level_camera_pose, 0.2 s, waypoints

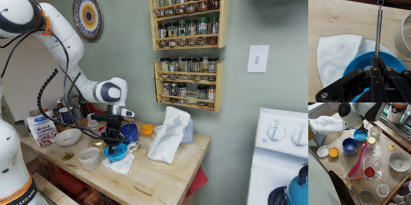R -245 490 656, -18 88 -43, -92 1 40, 5. Camera 546, -3 37 93, 100 8 0
R439623414482588457408501540005

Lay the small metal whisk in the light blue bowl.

R439623415483589458407500538000
